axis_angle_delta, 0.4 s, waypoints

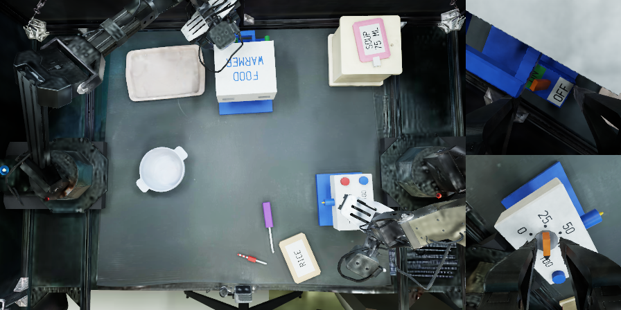R -94 -268 141, 0 2 -100, 48 88 2, 23. L 364 46 70, -16 -32 -93, -55 81 -19, 58. Camera -9 5 871, 7 2 -100, -1 -100 -2

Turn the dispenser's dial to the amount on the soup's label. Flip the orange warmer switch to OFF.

right position: 0.0 -0.1 -0.2; rotation: -0.74 -0.17 0.65 0.6; gripper: 0.3
left position: -0.9 -0.2 -0.6; rotation: 0.53 0.58 -0.63 1.1; gripper: 5.7
